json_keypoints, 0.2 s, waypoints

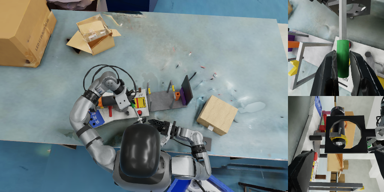R 192 -19 110, 23 97 -4, 2 4 100, 79. L 263 72 174, -26 -53 -81, -46 80 -38, 16. Camera -30 9 983, 38 1 -92, 8 -100 2
{"right": {"points": [163.8, -135.9, 114.5, 190.4, -21.0, 60.1, 192.7, -17.5, 159.1]}, "left": {"points": [294.2, 135.5, 271.6, 254.9, 86.6, 167.8, 271.5, 57.8, 181.2]}}

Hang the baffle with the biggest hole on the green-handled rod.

{"right": {"points": [153.6, -152.9, 122.2, 168.8, -35.7, 68.2, 175.8, -33.1, 167.3]}, "left": {"points": [295.6, 136.2, 269.0, 259.7, 80.1, 168.7, 269.1, 64.2, 176.2]}}
